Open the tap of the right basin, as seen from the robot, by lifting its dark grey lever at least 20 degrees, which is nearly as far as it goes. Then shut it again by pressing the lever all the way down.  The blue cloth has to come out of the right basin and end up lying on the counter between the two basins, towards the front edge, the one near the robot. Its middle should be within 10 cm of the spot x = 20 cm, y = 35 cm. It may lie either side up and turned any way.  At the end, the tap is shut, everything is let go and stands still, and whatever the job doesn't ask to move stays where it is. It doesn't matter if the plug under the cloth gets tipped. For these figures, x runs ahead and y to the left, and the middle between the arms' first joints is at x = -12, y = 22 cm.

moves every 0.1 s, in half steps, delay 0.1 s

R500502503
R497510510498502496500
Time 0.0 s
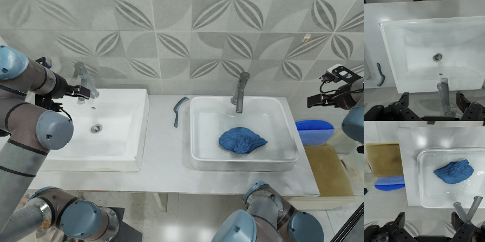C556 R618639362503588547400501503087 L401642374500588547400497505087

R495522524496504495500
R487536540496506489500
R477550560496508485500
R460558580499512482500
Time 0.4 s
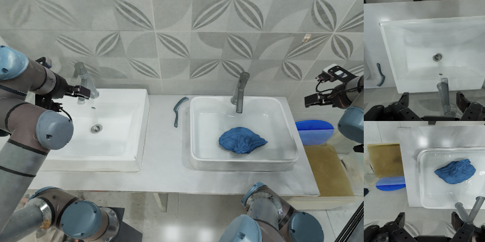C556 R617641364505589546400504504087 L401642374500588547400497505087

R440564595504516478500
R414566608513518477500
R385564611523520477500
R355560609533522480500
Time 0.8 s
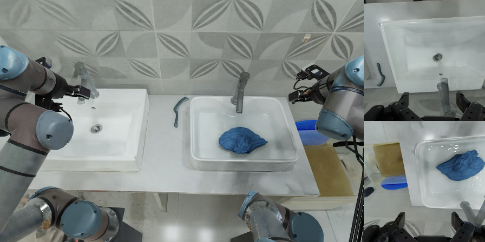C556 R611649375516587546401512510087 L401642374500588547400497505087

R328554595541522486500
R306546577549522492500
R295538553554520498500
R294530527556518505500
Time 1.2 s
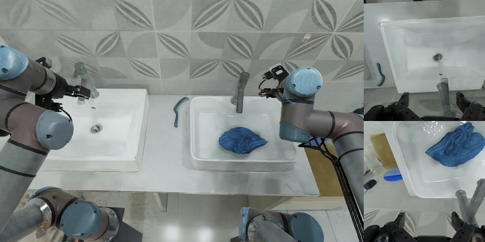C556 R592655387527578557404517522087 L401642374500588547400497505087

R304524504554516511500
R324518487549512515500
R354514477542510517500
R393508479532506514500
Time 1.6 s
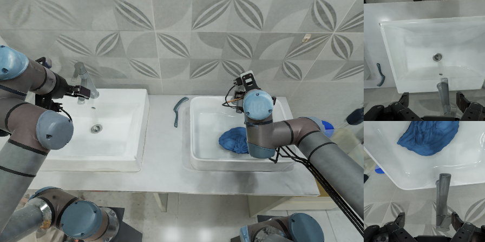C556 R569658390529564571405509531087 L401642374500588547400497505087

R430506482520504510500
R460504490511502506500
R479502494506502502500
R490502497
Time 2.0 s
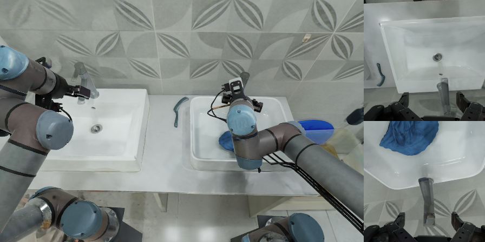C556 R559659387528558577406501534087 L401642374500588547400497505087

R496502499
hold
hold
hold
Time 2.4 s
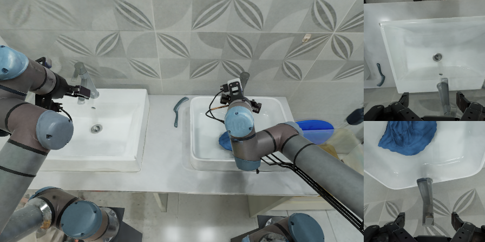C556 R558659387528557577406500534087 L401642374500588547400497505087

hold
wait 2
R504506508499498502460
R505512516499498502460
R507516523499498502460
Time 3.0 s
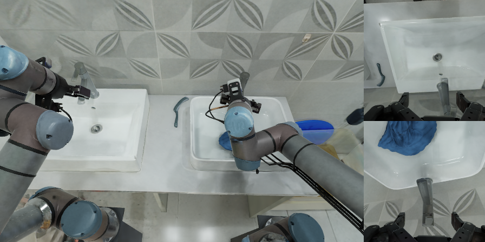C556 R558660387528557577406500534087 L401642374500588547400497505087

R508520529
R509522532500500500460
R509524532500500500460
R509524532500500500460
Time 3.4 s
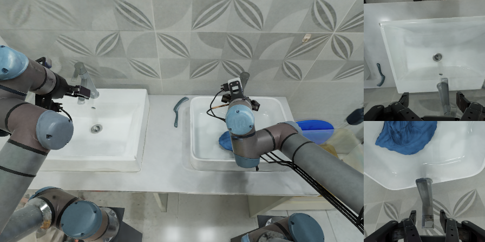C556 R559662390527558577406500533048 L401642374500588547400497505087

R509524532500500500460
R510524533500500500460
R510524533500500500470
R509524534500500500485
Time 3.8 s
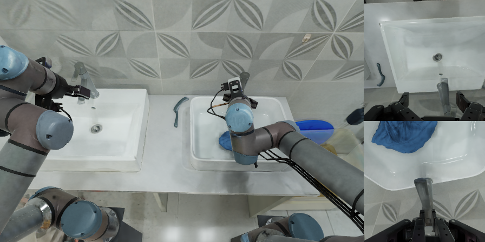C556 R560665394527558577406500533012 L401642374500588547400497505087

R509524534500500500492
R507518530
R508512526
R506500522
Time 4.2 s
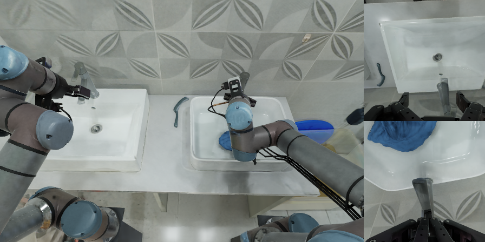C556 R561668398527558577406500533000 L401642374500588547400497505087

R506488519
R506474519
R506464519
R507458520
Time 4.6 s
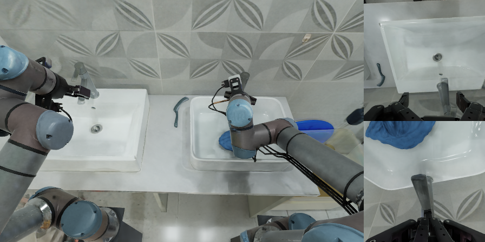C556 R562667401527558577406500534000 L401642374500588547400497505087

R508452519
R507450518
R507452518
R506458515
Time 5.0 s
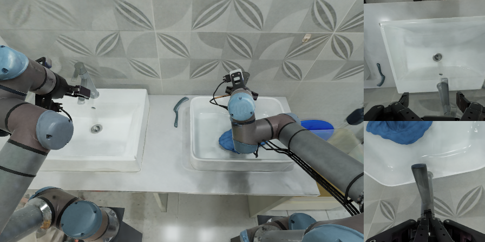C556 R562662403527558577406500533000 L401642374500588547400497505087

R506464512
R504472508
R502478507
R498482496
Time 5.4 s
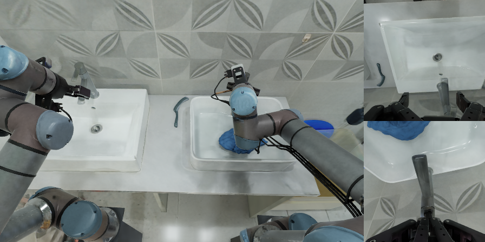C556 R563659404527558577406500533000 L401642374500588547400497505087

R496484489
R491480476
R488476466
R487468465
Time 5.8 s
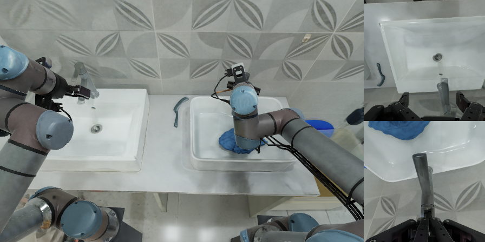C556 R563657403527558577406500533000 L401642374500588547400497505087

R488464466
R495456484
R500446500
R508446519
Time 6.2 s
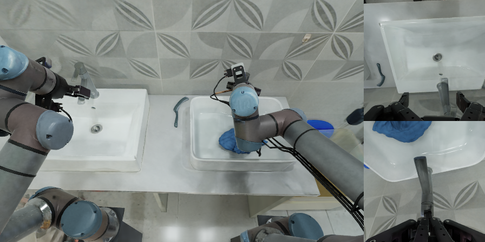C556 R561653400527558577406500533000 L401642374500588547400497505087

R512446534
R511460531
R507472523
R505486514
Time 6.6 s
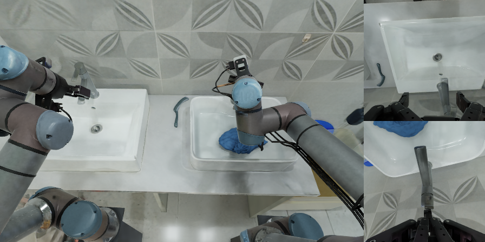C556 R562647402527558577406500534000 L401642374500588547400497505087

R502492507
R502496504
hold
hold
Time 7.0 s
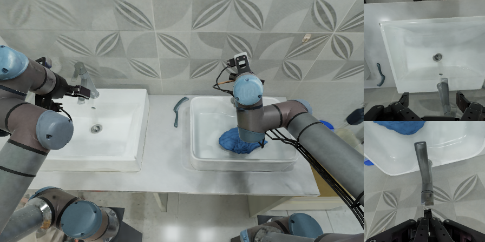C556 R563646404527558577406500533000 L401642374500588547400497505087

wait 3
R502502507
R505504514
R504504515
R506506519
R507508523
R507506520
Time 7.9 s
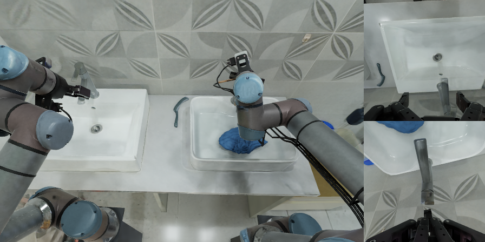C556 R563646406527558577406500533000 L401642374500588547400497505087

R507510520
R507514520
R505512516
R503518510
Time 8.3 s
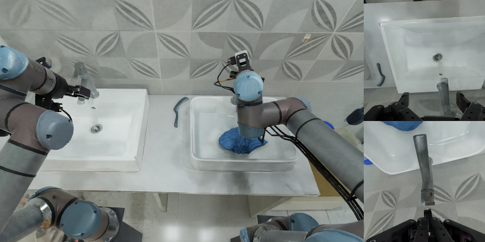C556 R564647408527558577406500533000 L401642374500588547400497505087

R500522503
R500520497
R497522490
R495522486
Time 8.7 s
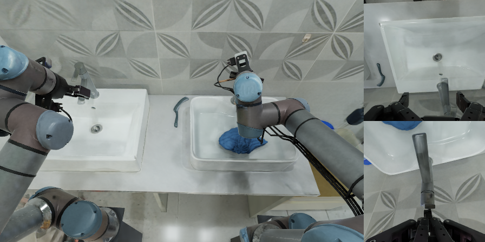C556 R564649409527558577406500533000 L401642374500588547400497505087

R495520486
R494520485
R495522484
R495520486
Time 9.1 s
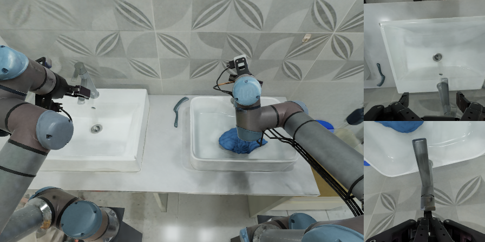C556 R564652408527558577406500533000 L401642374500588547400497505087

R495518486
R496518489
R496518489
R497518490
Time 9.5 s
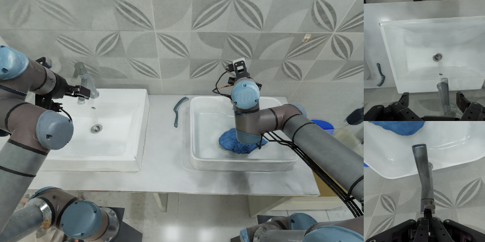C556 R564654406527558577406500533000 L401642374500588547400497505087

R497518490
R498518493
R498516493
R498516493
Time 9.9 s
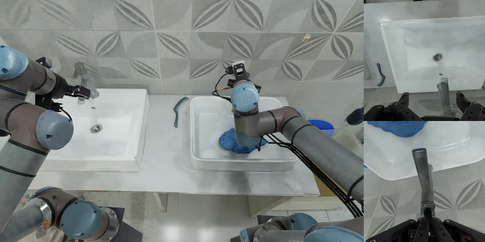C556 R563656405527558577406500533000 L401642374500588547400497505087

R498516496
R498516496
R498516496
R498516496
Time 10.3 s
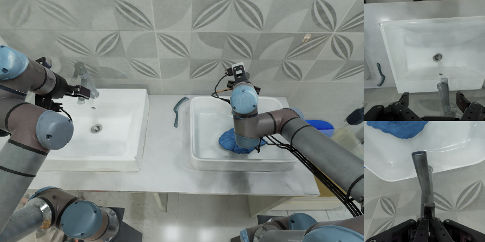C556 R563657405527557577406500533000 L401642374500588547400497505087

R498518496
R499522494
R500500500500500500500
hold
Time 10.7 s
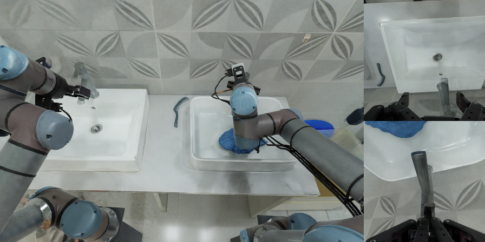C556 R563657405527556578406499534000 L401642374500588547400497505087

R500498500
R500496500
R500496500
R500494497
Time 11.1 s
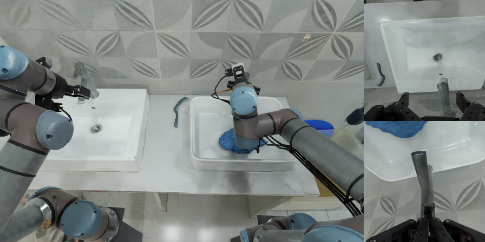C556 R563657405527557578406499534000 L401642374500588547400497505087

R500494497
R497482490
R495472484
R493460457493490500540
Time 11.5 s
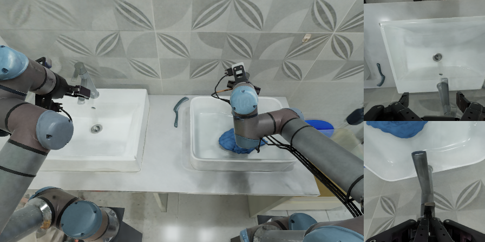C556 R563657405527557577406500534000 L401642374500588547400497505087

R492448431484480498540
R492438404474468498540
R494430385465458496540
R495430378462456497540
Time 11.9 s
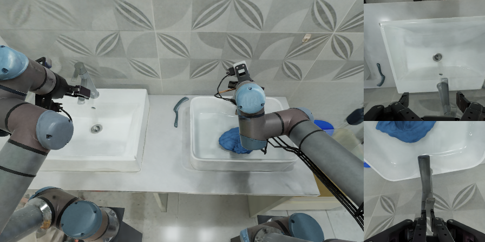C556 R562651398522561576404502527017 L401642374500588547400497505087

R494430375461454498540
R495448404471466498540
R496464432480476500540
R497478460490488500534
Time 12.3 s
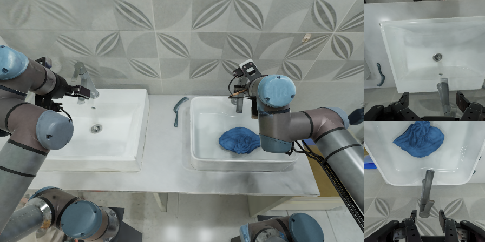C556 R562644384510572568401506509052 L401642374500588547400497505087

R498488479496494499522
R500494490498498499508
R501496496
hold
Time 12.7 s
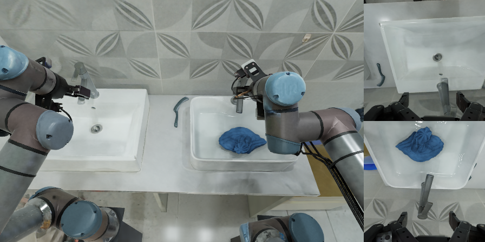C556 R561642381508575566400506505080 L401642374500588547400497505087

hold
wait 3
R502510501498498499500
R510534503492494497500
R522570504485488494500
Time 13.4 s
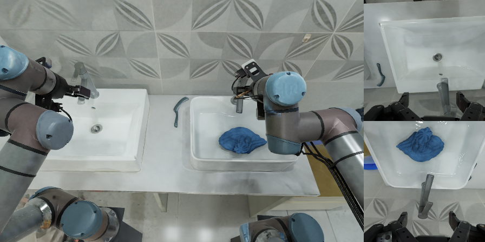C556 R562641381508574566400507504080 L401642374500588547400497505087

R539614502474482488500
R552656497466474485500
R564690488459466484500
R571716476454460485500
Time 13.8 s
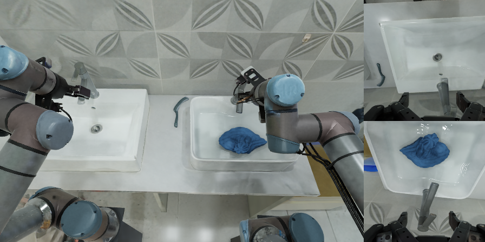C556 R566653381507580560401512497080 L401642374500588547400497505087

R573730463450456490500
R571734449451452495500
R565728437453452499500
R557714428458452506500
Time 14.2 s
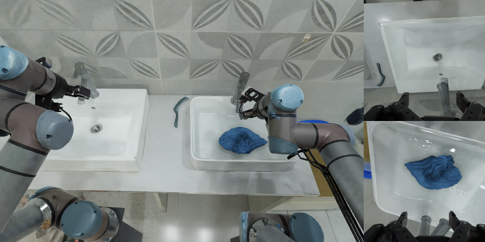C556 R574679378503590544404515477080 L401642374500588547400497505087

R545692424463456509500
R534666425469462514500
R522634434476468515500
R513596450483478512500
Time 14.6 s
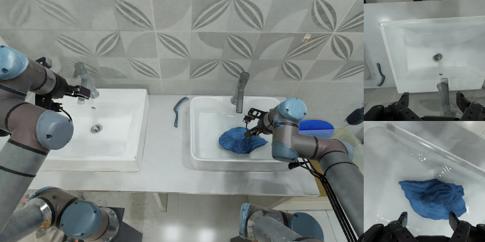C556 R580703369494596529410507458080 L401642374500588547400497505087

R507562465488486509500
R503536480494492505500
R501520488498496503500
R499512494
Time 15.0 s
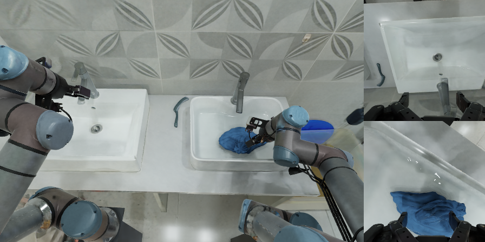C556 R582712365488597523413501451080 L401642374500588547400497505087

R500506497
R500504497
hold
hold
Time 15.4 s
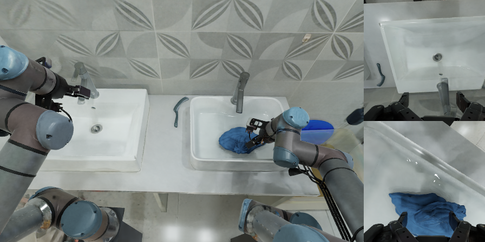C556 R582713364487597523413500450080 L401642374500588547400497505087

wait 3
R496504505
R493510510
R492512511
R490516513500502500500
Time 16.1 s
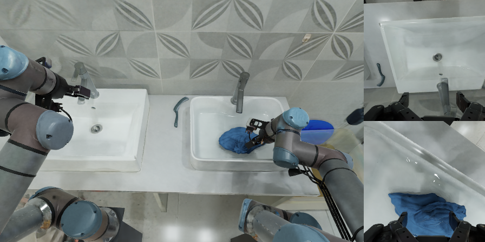C556 R581713364487596523413500450080 L401642374500588547400497505087

R489520514
R489518512
R488520513502502501500
R488522513
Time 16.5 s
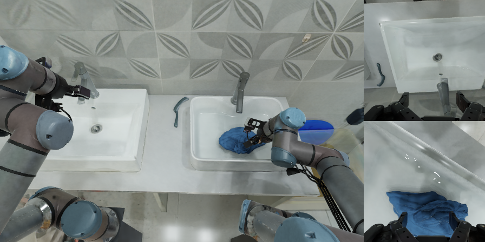C556 R580715366487596523413500451080 L401642374500588547400497505087

R489518512
R488520513502502501500
R488520513
R490518513
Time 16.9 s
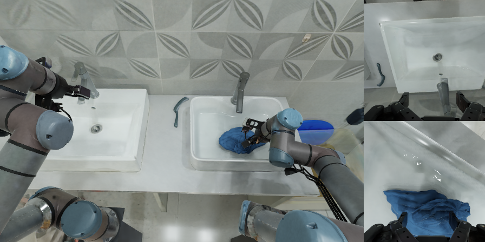C556 R579717367487596524413500452080 L401642374500588547400497505087

R490520513499502502500
R489522514499504502500
R490520510
R490522513
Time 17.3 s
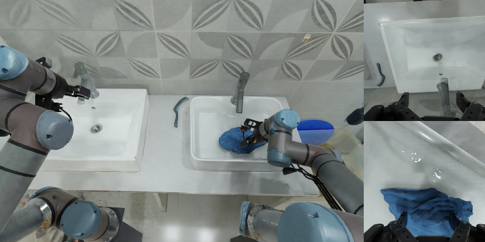C556 R578720369487596524412500453080 L401642374500588547400497505087

R490524513502502501500
R493522510
R493524510
R493526510502502501500
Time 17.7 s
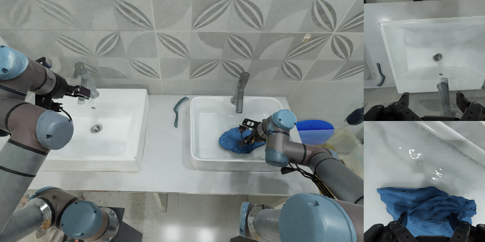C556 R577722370486596525412500453080 L401642374500588547400497505087

R494522508
R495524506
R495526506
R495524506
